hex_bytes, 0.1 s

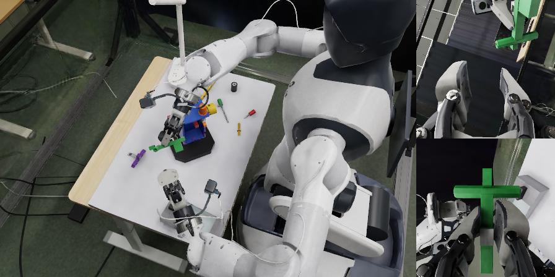R -132 953 593, -43 56 -71, 1 79 61, 15. L -118 940 485, -40 -33 86, 2 93 37, 35. Camera 1244, 0 84 54, 100 0 0

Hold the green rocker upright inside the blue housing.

8977F178685184E849FFF800800800800800800B6A
